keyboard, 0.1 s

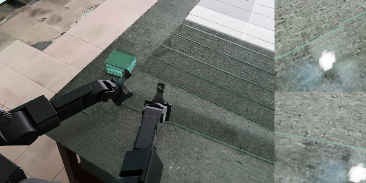R 92 1017 832, 22 61 76, 96 -1 -27, 8. L -30 1014 893, 65 62 44, 55 1 -83, 9. Camera 1055, 0 75 67, 100 0 0

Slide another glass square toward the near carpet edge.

L> d1 x1
